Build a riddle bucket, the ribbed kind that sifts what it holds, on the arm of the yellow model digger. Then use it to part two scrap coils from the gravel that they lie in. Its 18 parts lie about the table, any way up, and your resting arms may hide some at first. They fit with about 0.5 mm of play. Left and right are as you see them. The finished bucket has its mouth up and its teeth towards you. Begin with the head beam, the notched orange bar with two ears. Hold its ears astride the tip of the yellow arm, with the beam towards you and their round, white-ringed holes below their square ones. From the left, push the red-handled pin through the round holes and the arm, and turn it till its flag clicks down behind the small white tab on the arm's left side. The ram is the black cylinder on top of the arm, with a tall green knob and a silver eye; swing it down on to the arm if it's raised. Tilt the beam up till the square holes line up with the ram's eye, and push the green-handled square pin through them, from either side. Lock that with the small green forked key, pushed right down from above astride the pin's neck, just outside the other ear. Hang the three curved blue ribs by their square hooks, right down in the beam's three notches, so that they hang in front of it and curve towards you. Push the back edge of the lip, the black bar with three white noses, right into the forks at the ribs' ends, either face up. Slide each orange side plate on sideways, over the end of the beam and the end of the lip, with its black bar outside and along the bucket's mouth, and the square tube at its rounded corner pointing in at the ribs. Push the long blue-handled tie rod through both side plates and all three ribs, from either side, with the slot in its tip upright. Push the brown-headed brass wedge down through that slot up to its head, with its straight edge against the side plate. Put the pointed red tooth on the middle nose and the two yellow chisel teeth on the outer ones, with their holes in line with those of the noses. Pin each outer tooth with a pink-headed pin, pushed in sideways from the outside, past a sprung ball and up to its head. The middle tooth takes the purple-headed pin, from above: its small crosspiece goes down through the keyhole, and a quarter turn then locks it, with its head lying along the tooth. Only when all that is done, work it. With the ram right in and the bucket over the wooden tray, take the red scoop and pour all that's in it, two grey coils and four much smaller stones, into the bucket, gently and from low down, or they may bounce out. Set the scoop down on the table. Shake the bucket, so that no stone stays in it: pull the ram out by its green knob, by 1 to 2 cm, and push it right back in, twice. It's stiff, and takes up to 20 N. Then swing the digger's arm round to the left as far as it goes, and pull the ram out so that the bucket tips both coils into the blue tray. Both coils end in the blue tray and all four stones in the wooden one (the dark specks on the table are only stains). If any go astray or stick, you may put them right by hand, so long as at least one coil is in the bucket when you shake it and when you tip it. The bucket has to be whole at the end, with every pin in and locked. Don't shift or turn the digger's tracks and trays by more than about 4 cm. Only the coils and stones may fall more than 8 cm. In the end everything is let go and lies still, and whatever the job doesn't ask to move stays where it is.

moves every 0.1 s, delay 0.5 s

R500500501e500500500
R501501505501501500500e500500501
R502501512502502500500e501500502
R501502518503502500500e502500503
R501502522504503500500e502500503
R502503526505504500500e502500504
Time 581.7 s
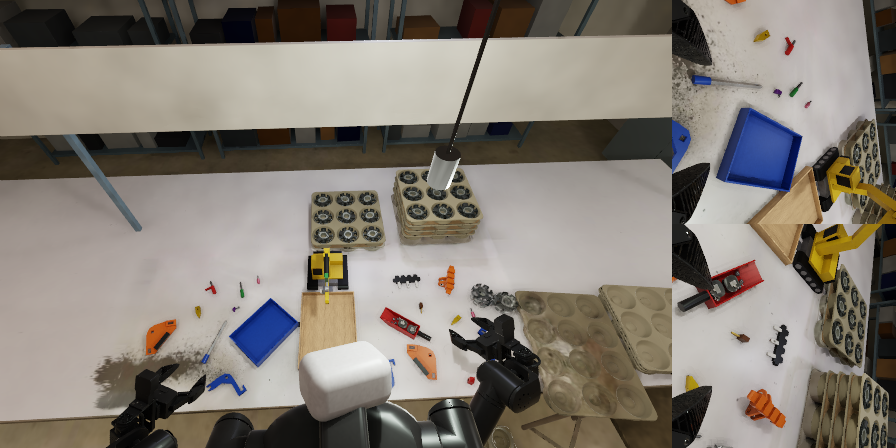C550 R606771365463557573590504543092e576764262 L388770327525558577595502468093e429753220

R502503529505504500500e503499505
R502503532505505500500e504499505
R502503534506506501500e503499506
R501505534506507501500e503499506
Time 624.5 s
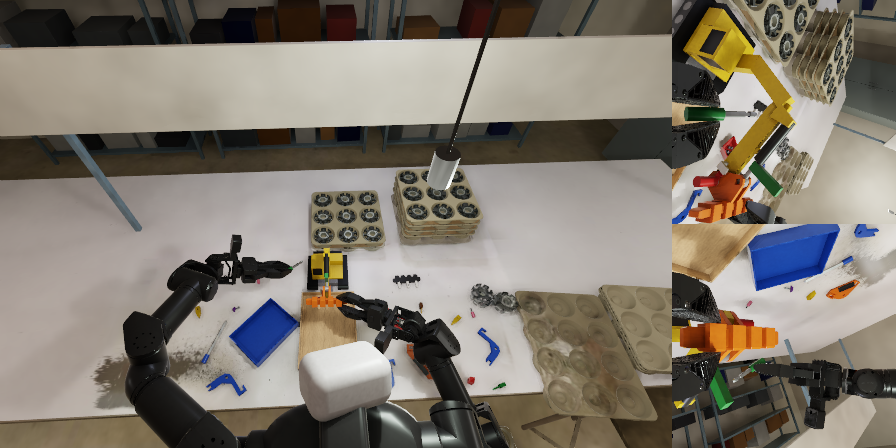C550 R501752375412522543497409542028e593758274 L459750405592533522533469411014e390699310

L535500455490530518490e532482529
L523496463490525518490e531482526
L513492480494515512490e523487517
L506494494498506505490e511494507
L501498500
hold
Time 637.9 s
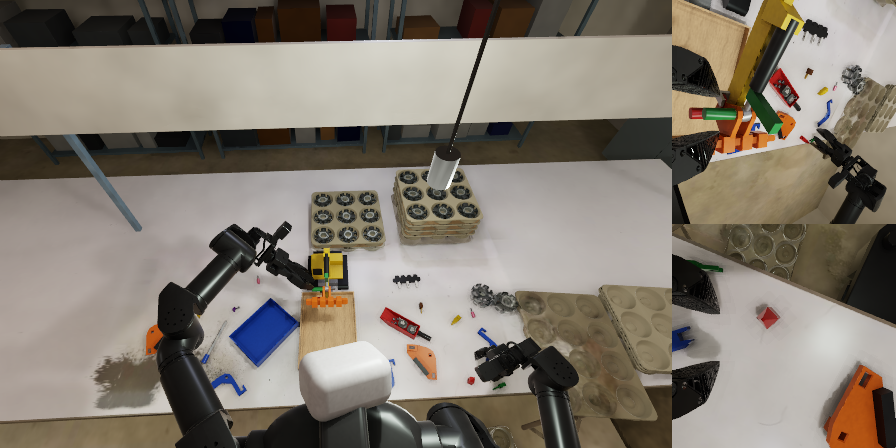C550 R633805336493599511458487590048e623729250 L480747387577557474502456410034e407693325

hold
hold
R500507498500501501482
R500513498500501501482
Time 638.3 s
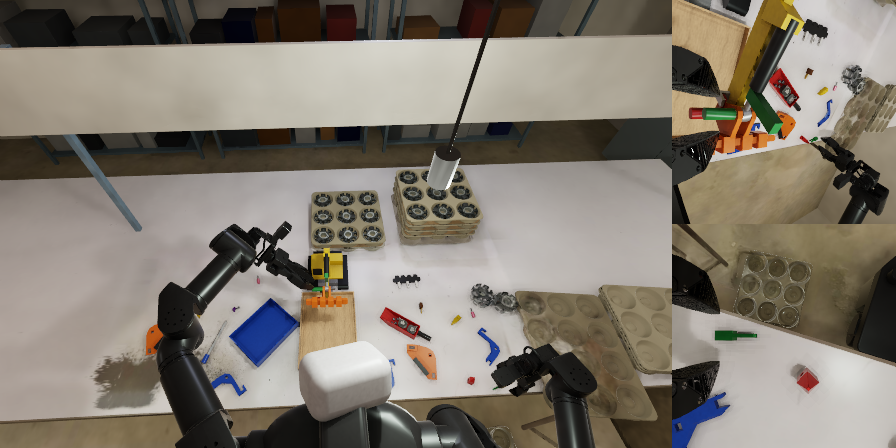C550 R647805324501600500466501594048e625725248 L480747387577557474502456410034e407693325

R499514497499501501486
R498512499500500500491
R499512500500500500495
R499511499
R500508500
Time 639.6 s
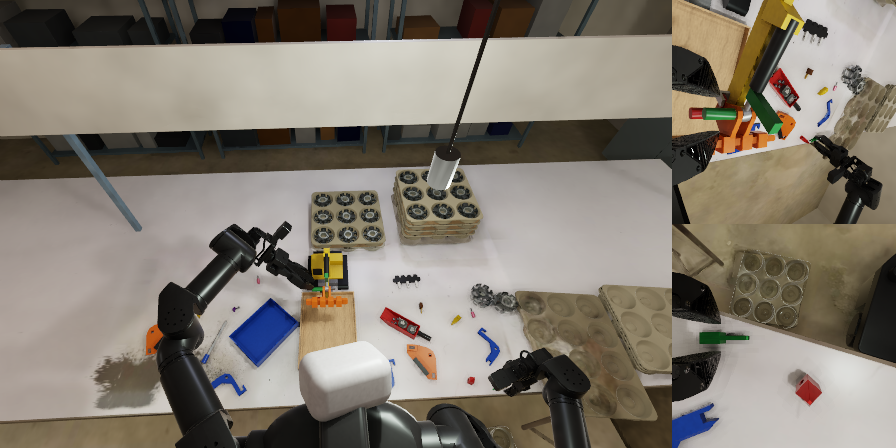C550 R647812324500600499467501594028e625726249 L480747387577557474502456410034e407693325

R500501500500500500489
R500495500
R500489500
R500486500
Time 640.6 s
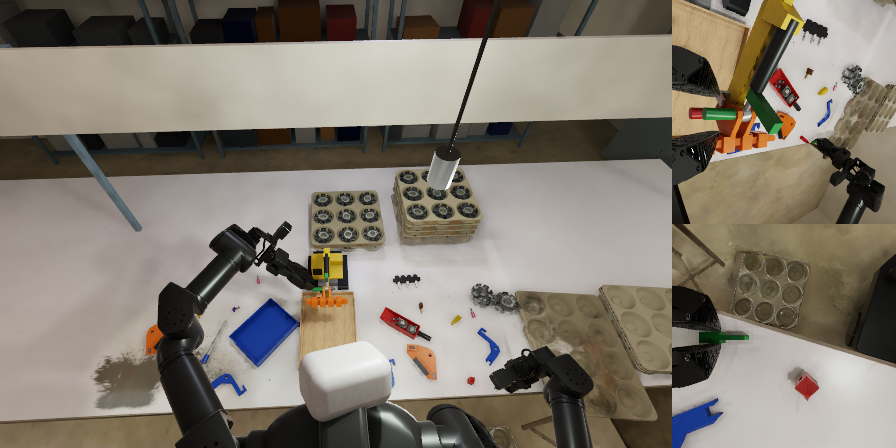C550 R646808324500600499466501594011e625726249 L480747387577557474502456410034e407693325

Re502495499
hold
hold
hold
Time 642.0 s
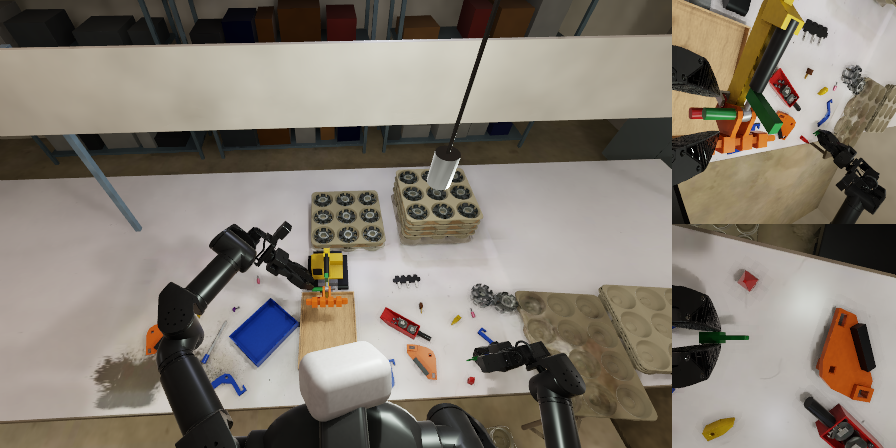C550 R617796349470590532483462591012e621731247 L480747387577557474502456410034e407693325

R494493504502500502490
hold
hold
hold
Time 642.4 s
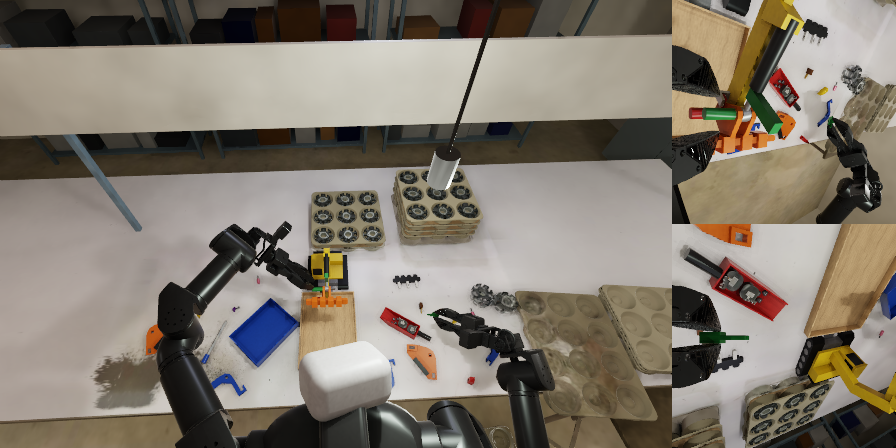C550 R585769374442555561515434574012e614742250 L480747387577557474502456410034e407693325

R489514492498498503490e496503496
R461545471493495509490e486508484
R428574443486492516490e473512469
R408580422483490520490e466512461
R410562422485492520490e467507462
R437537444490495515490e477503473
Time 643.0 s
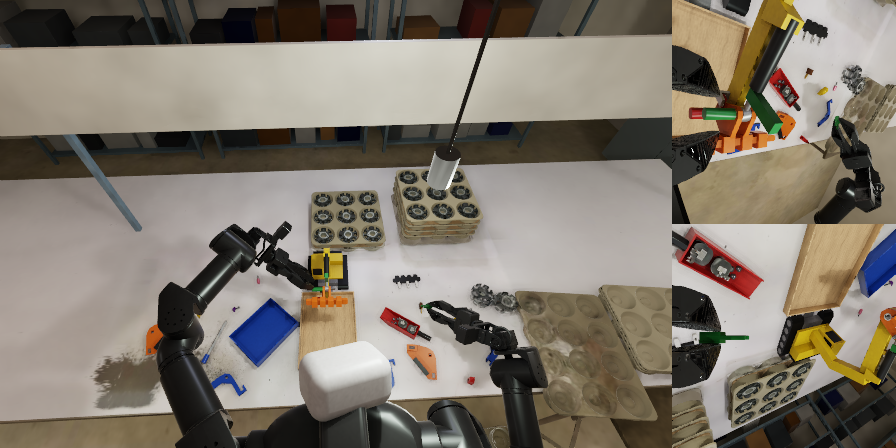C550 R580764376439548563519432571012e611744251 L480747387577557474502456410034e407693325

R472515474495498507490e489501488
R495503495
hold
hold
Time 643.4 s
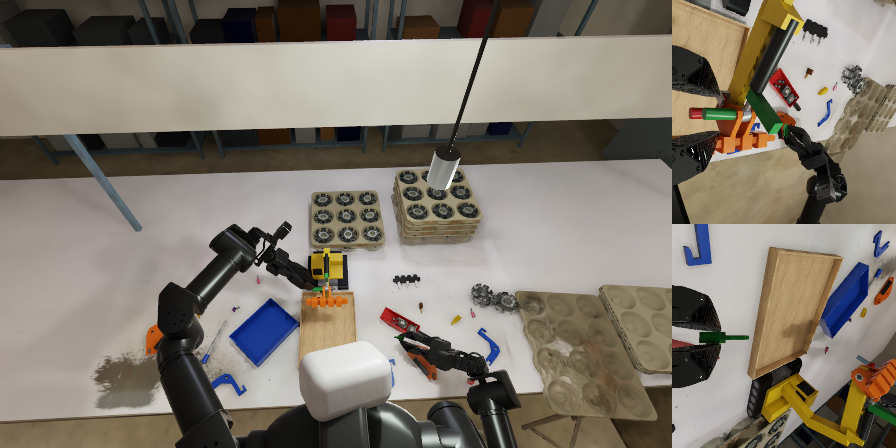C550 R553789354423543548524450583012e603748241 L480747387577557474502456410034e407693325

hold
L490504506506499503500e493499496
L466510520517498508500e479499487
L446509530525497511500e468499479
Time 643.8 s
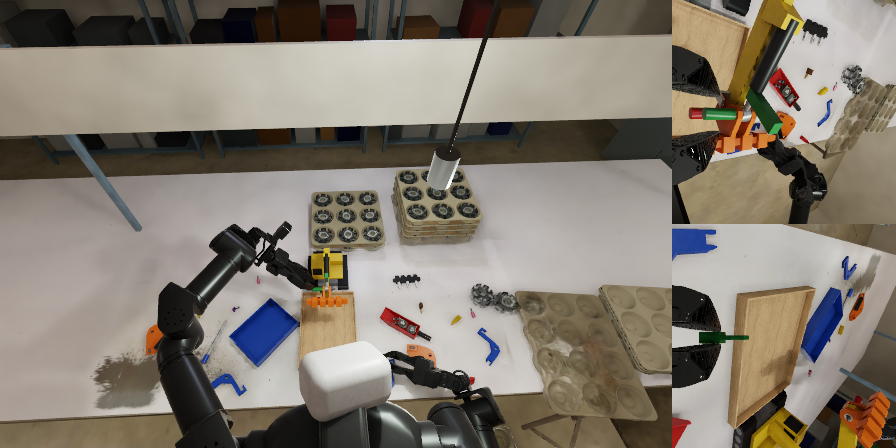C550 R542795343418539542525458587012e598749235 L480747387577557474502456410034e407693325

L453504526521497508500e472499480
L478500510509499503500e487500490
L495500501
hold
hold
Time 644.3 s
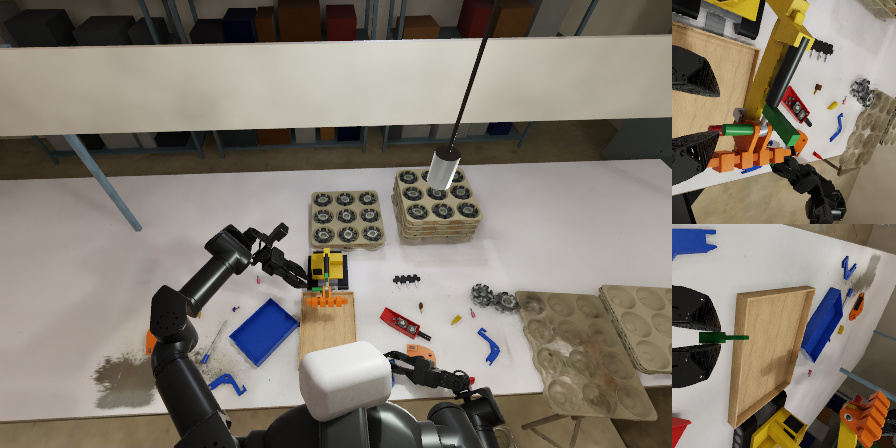C550 R542795343418539542525458587012e598749235 L472751392572567484507471405034e403693322

hold
L494512500503499503500e495504496
L480542499508499508500e485515487
L465574494514499513500e475527474
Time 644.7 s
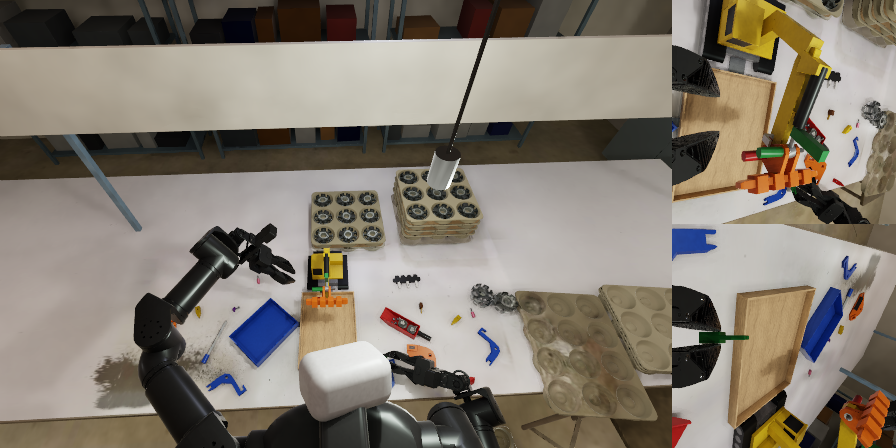C550 R542795343418539542525458587012e598749235 L463751397569572494509484402034e397693317

L458588485518501515500e468532463
L463579475520504513500e468528457
L475557472517505509500e473520460
L487533477511504505500e483511472
L497512489504502501500e493504488
L500502497
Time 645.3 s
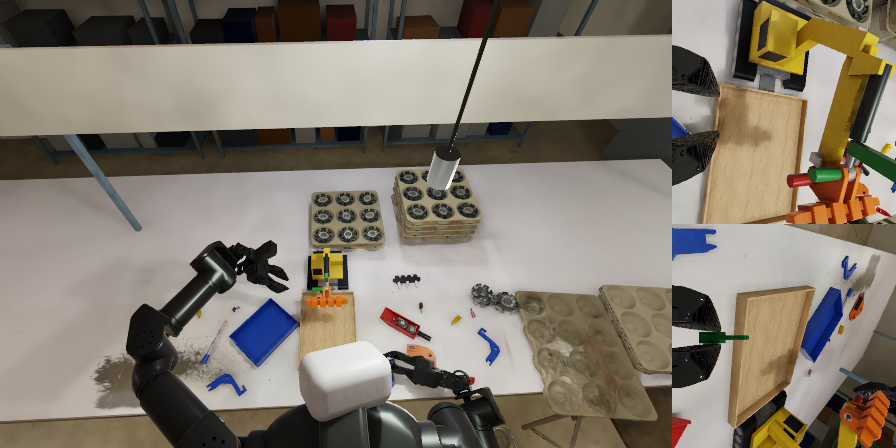C550 R542795343418539542525458587012e598749235 L453771397557581508512502401034e391699311

hold
hold
hold
L533512485501506499500e505509503
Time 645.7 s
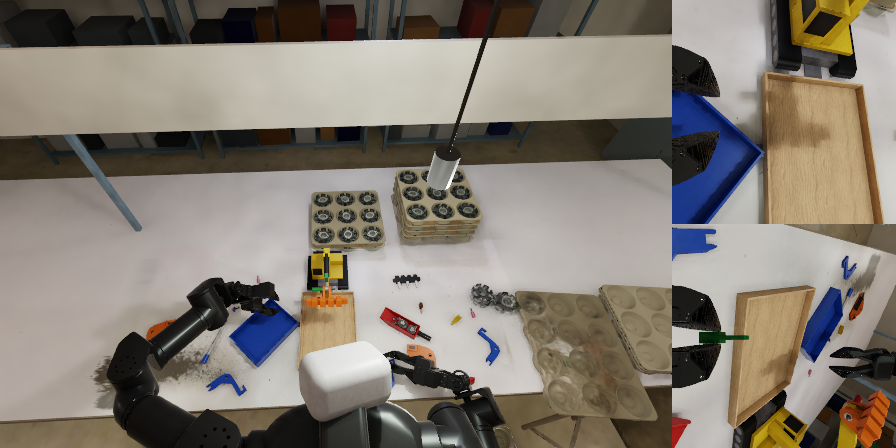C550 R542795343418539542525458587012e598749235 L444791389548585523505523403034e383707298

L608531444503520493500e516530510
L598526447501519493500e515527509
L620518420500522487500e520536507
L602505432504517487500e518533502
L578501439500514489500e514524502
L517499486500503497500
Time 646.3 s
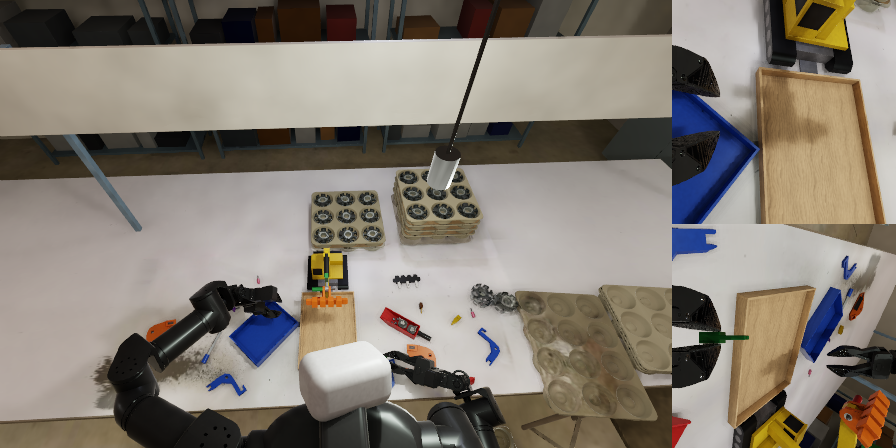C550 R542795343418539542525458587012e598749235 L453794385550583523499526404034e384709298

L498499504
hold
hold
hold
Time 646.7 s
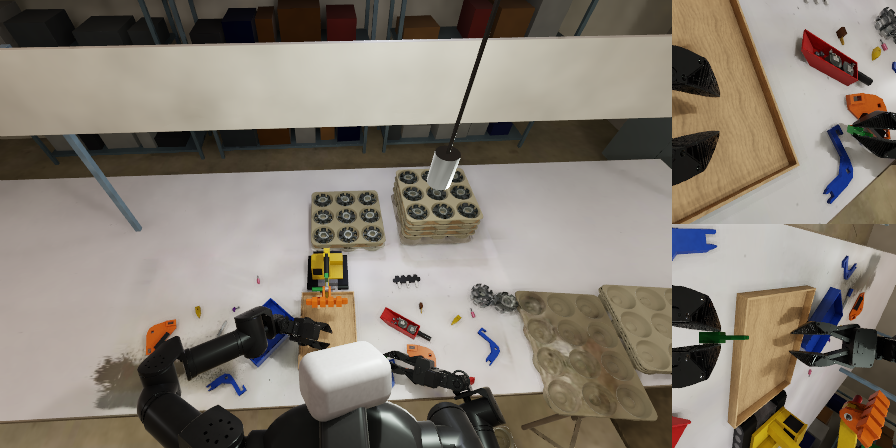C550 R542795343418539542525458587012e598749235 L497800359567574509478531407034e390722301

L523495490501503496500e507508502
L572483466502509486500e522527505
L609467443502513477500e536542504
L594465445501511479500e533537501
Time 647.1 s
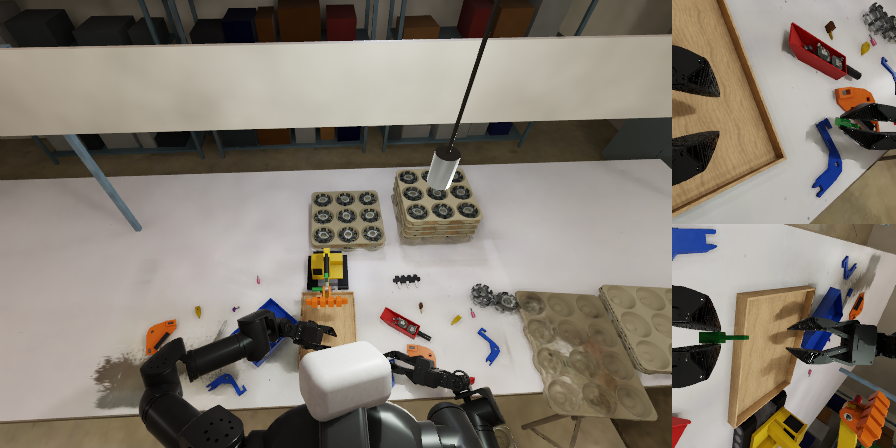C550 R542795343418539542525458587012e598749235 L499800358568573508477531408034e392724301

L544480473500505490500e516518499
L509496495
L499501501
hold
hold
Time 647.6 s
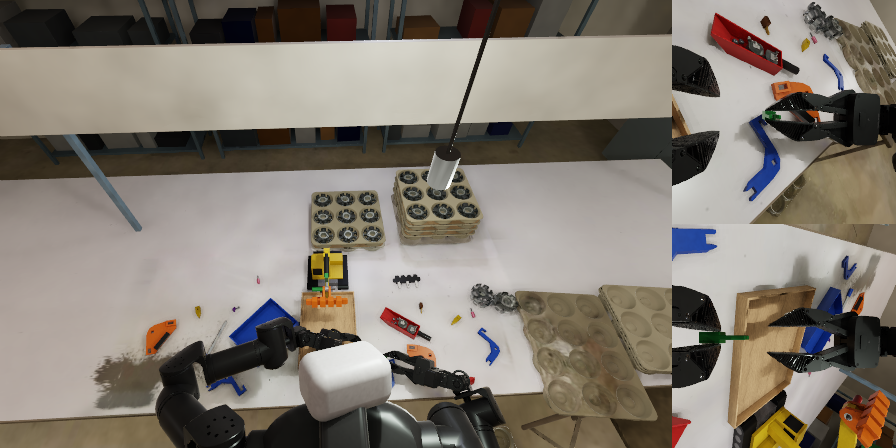C550 R542795343418539542525458587012e598749235 L527792345582558502474539412034e399732303

hold
L502502499500500500488
L505503500500500500488
L507504500500500500490
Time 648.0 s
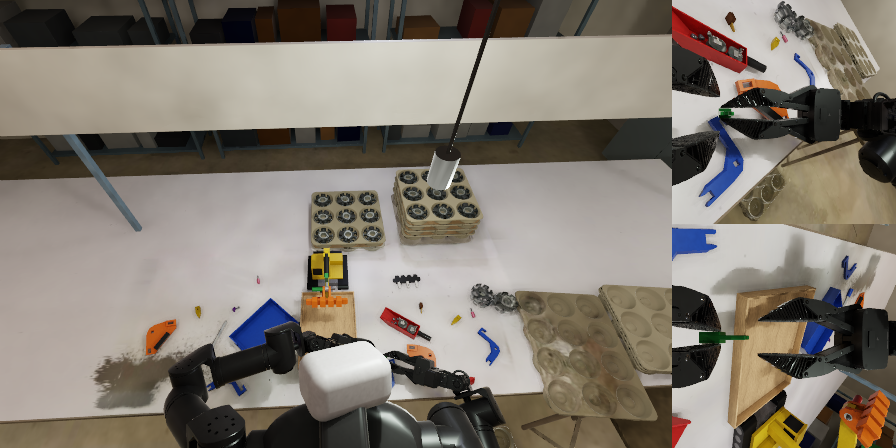C550 R542795343418539542525458587012e598749235 L534788341585553500474541413034e403736303

L506504499
L505504499
L505504499
L504503499
L503503499
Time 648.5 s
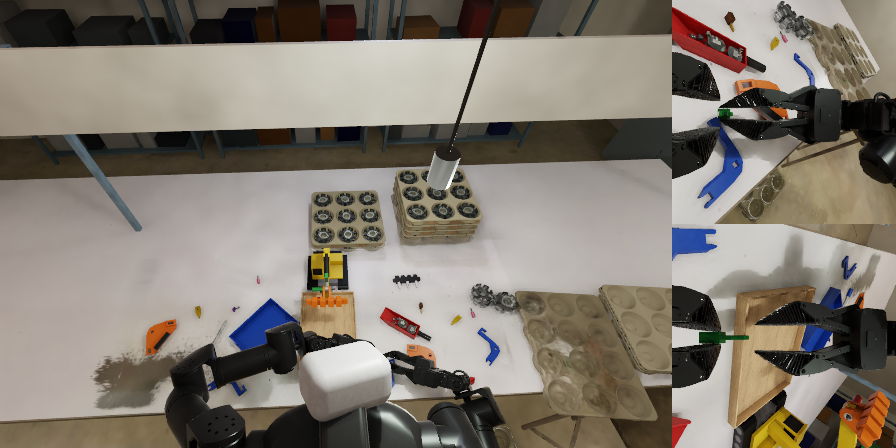C550 R542795343418539542525458587012e598749235 L535789341585553500474541413025e403737303

L503503499
L504504499
L504504498
L504504499
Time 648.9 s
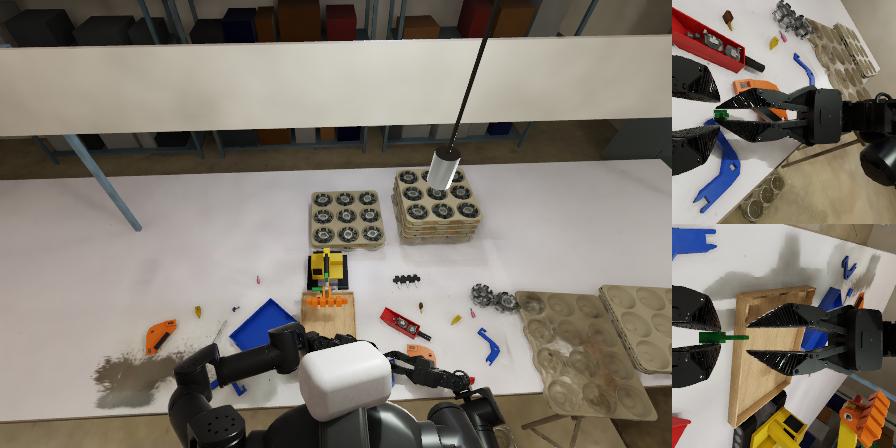C550 R542795343418539542525458587012e598749235 L537790342585553500474541413022e405737304

L504503499
L504503499
L503503499
L503504499
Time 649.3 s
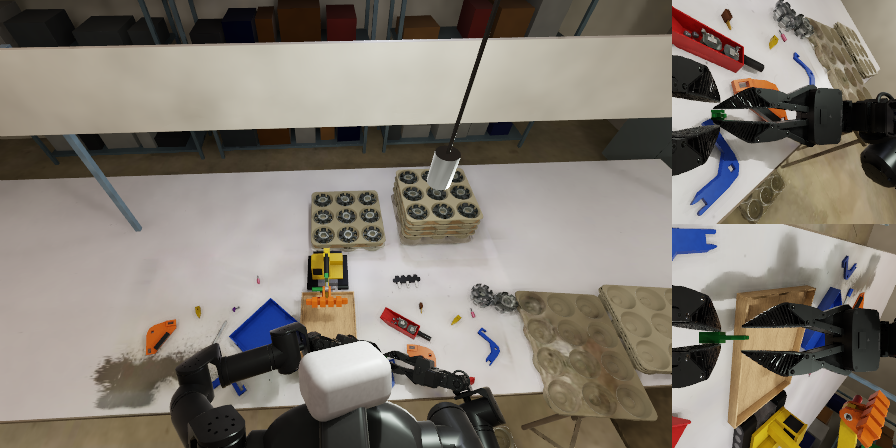C550 R542795343418539542525458587012e598749235 L538790342585553500474541413022e406738304

L503504499
L503503498
L502502498
L501502499
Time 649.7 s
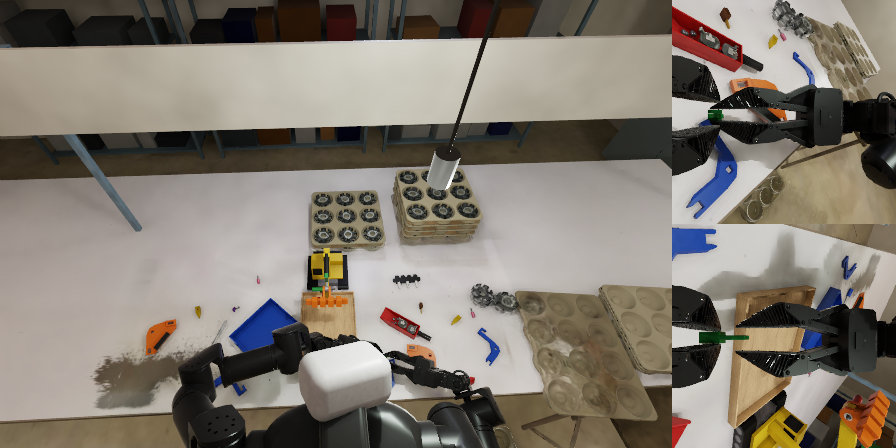C550 R542795343418539542525458587012e598749235 L539791342585553500474541413022e407739305

L501502499500500500479
L501501499500500500479
L501501498500500500486
hold
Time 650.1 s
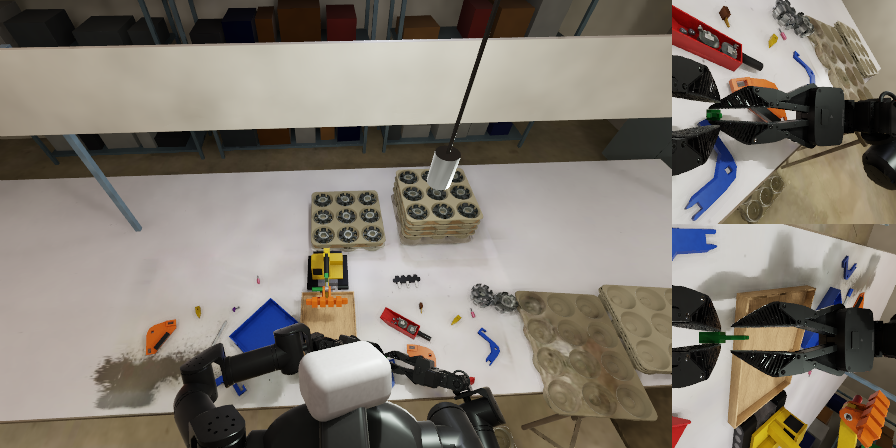C550 R542795343418539543525458587012e598749235 L540792342585553500474541413022e408739305

hold
hold
hold
hold
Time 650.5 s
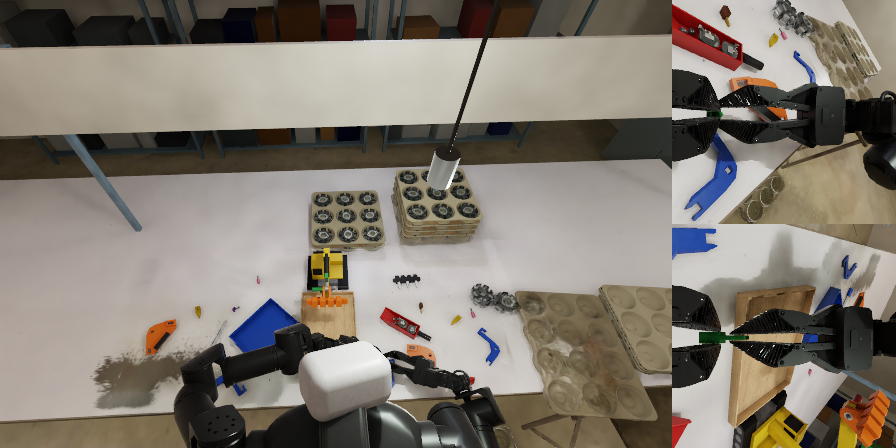C550 R542795343418539543525458587012e598749235 L540792341585553500474541413005e408739305

hold
hold
R499500499500500500521
R499500499500500500521
R499500500500500500519
R500501500500500500508
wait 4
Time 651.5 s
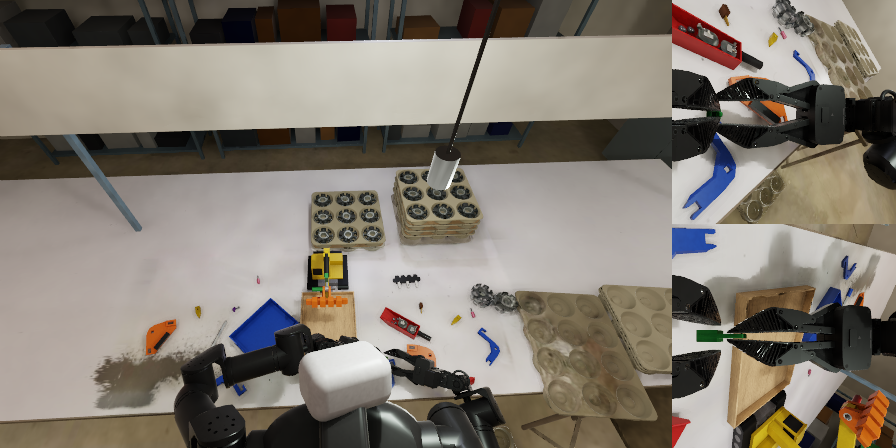C550 R542795343418539543525458587027e598749235 L540792341585553500474541413005e408739305

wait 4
R509497495e506494496
R524489487e516483490
R529488486e519479489
R518494492e511488494
R505499497
hold
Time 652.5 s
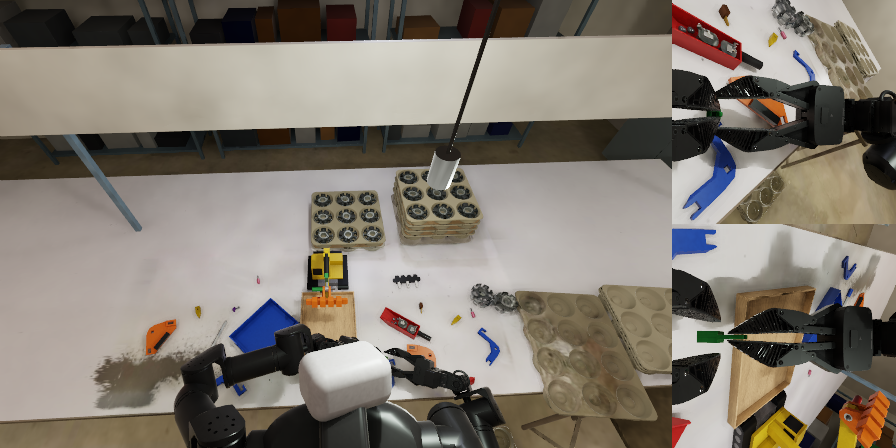C550 R542795343418539542525458587032e598748235 L540792341585553500474541413005e408739305

hold
hold
L495500516500495496497e498504494
L481502551499482490497e493511481
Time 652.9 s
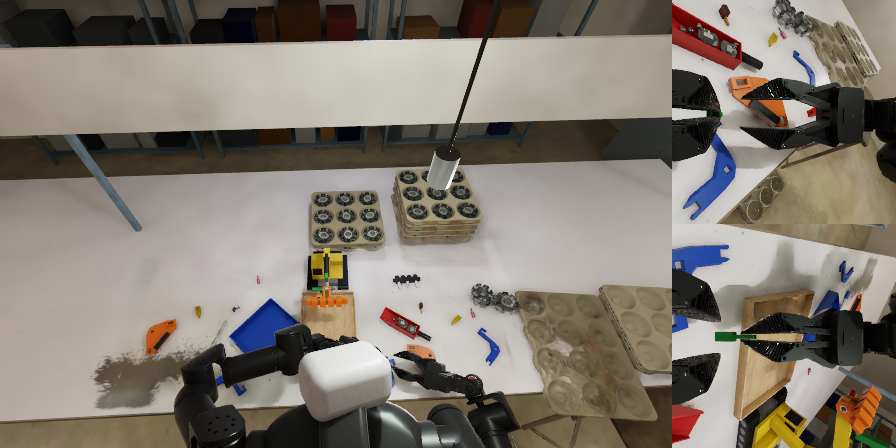C550 R550792339418539543525458587032e603743232 L540792341585553500474541413005e408740304

L460510577498472487497e490516470
L456514565498476490497e491514473
L474511530498488496497e496507486
L494503506499497499497
L502499499
L502499498
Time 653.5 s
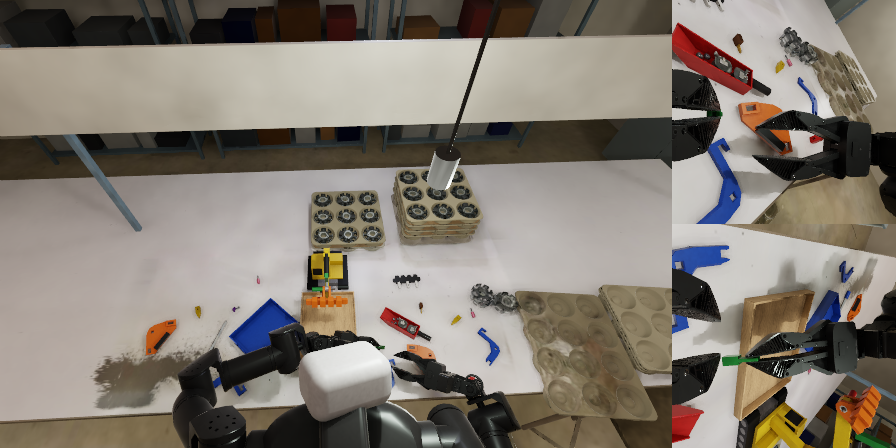C550 R550792339418539543525458587032e603743232 L536791354589544513492543410005e407742301

L502499498
L502500499
hold
hold
